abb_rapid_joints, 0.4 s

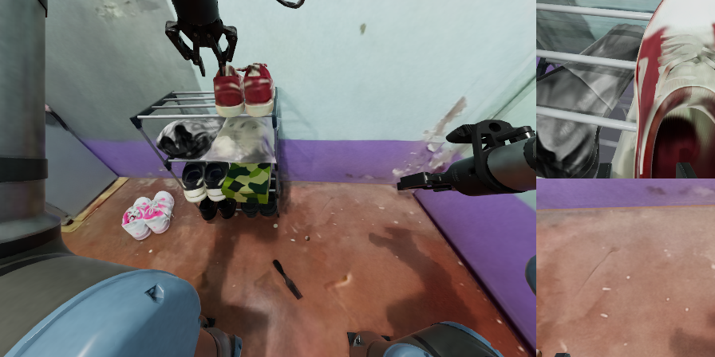R joints -72 -53 -110 -78 83 16, 371 -366 430, 51 0 -86, -1 -100 -1, 87. L joints -95 -99 -35 -110 105 -14, 532 187 680, 47 20 -86, 23 -97 -10, 41. Camera 77 8 762, 69 8 -72, 7 -100 -4
T_ROB_R: MoveAbsJ [-72.2,-53.1,-110.3,-78.5,82.5,16.1], vmax, fine, tool0;
T_ROB_R: g_MoveTo 87.1;
T_ROB_L: MoveAbsJ [-95.4,-98.8,-34.9,-110.2,104.9,-14.2], vmax, fine, tool0;
T_ROB_L: g_MoveTo 41.1;

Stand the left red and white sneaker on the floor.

T_ROB_L: MoveAbsJ [-93.4,-98.0,-43.2,-104.6,102.8,-11.8], vmax, fine, tool0;
T_ROB_L: g_MoveTo 36.8;
